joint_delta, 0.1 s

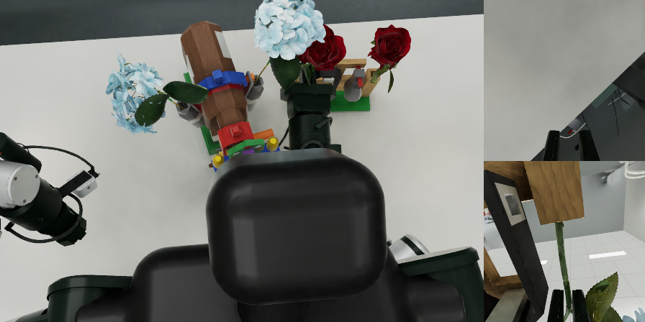R joints -23 -10 25 -73 -68 -41 46, 474 -151 204, 100 -7 5, 6 98 17, 6. L joints -1 58 9 -115 74 104 112, 167 357 201, -28 -21 -94, -60 -72 34, 16. Camera 60 26 1192, 22 -2 -98, -8 -100 0

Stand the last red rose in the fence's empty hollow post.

R483512507520459487447494 L500500500500500500500499
